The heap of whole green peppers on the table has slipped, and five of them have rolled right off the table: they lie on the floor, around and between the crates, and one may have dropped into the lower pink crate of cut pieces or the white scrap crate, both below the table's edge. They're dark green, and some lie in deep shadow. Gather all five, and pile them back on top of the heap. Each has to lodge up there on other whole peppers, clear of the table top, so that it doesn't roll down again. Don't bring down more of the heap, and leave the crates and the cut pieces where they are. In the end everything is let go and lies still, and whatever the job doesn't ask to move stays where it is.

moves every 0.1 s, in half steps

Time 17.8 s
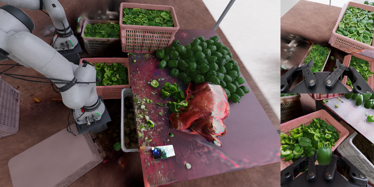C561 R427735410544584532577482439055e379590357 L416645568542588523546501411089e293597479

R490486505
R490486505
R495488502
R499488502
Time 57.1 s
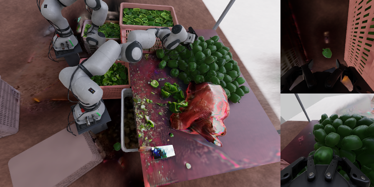C561 R627698488562569537539514409061e489645401 L403797519479598499501499400089e422627519

R501496496 L504496501
L502496501
L500496500
L500496500
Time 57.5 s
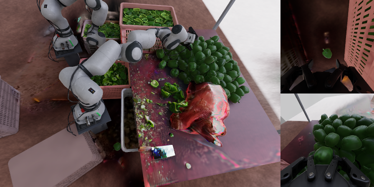C561 R628698487563569537539514409061e489645401 L404797519479598499501499400089e422627519

L500496500
L500496500
L500496500
L500496500
L500496500
L500496500
L500496500
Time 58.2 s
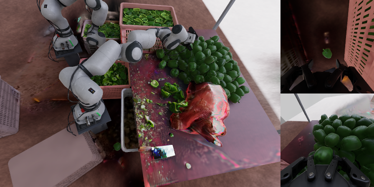C561 R628697487563569537539514409061e489645400 L404797519479598499501499400089e422627519

L500496500
R497502501 L498496499
R497504501 L498496499
R497504501 L496496500
L496496500
L496498500
L496498500
L496498500
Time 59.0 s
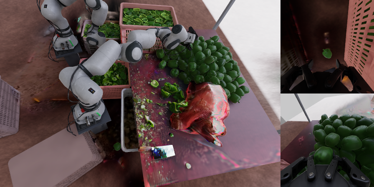C561 R628697487562569537539514409061e489645401 L404796519479598499501499400089e422626519

hold
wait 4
R498508499
R498514499
R498514499
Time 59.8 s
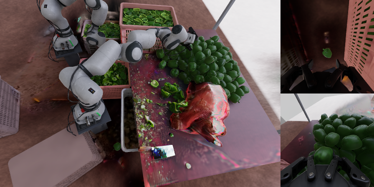C561 R627698487562569537538514409061e489645401 L403796519479598499501499400089e422626519

R500518500
R502520501
R502518501
R504522501
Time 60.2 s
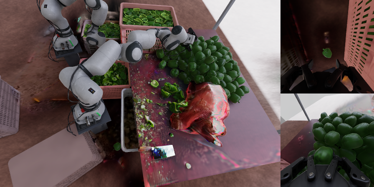C561 R627700487561570537538515409061e489645401 L403796519479598499501499400089e422626519

R504524501
R504522501
R506522502
R505522504
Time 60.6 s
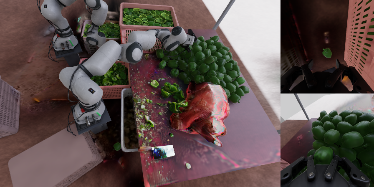C561 R627702487561570537538514409061e489646401 L403796519479598499501499400089e422626519

R504524506
R504526508
R503530510
R503532510
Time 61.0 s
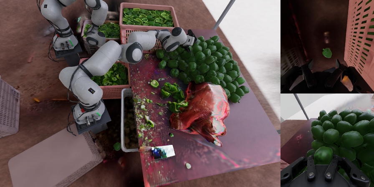C561 R627703486561570536538514409061e490647400 L403796519479598499501499400089e422626519

R502536511
R500540513
R499540515
R497544514
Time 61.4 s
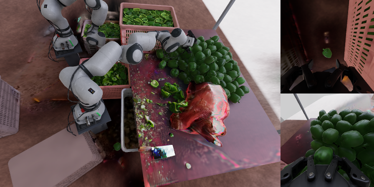C561 R628705485562570536538514409061e490648400 L403796519479598499501499400089e422626519

R494546515
R494544515
R500500500500500500490
hold
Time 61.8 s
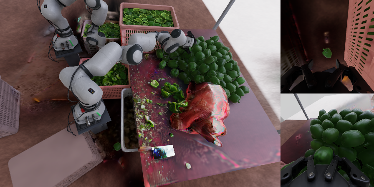C561 R628706486562569536538514409061e490649400 L403796519479598499501499400089e422626519

hold
hold
R500500500500500500514 L497512497502486501500
R500500500500500500512 L493522495504472501500
R500500500500500500512 L488540491506458502500
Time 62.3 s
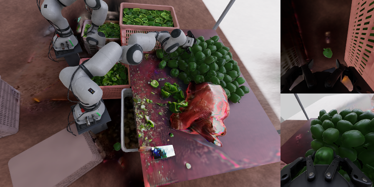C561 R628705486562569537538514409071e490649400 L403796521478598500506501400089e422627519

R501504498 L485558484506448502500
R501506496 L480584478504448501500
R499508497 L480604478504448500500
R499506497 L482612480503454499500
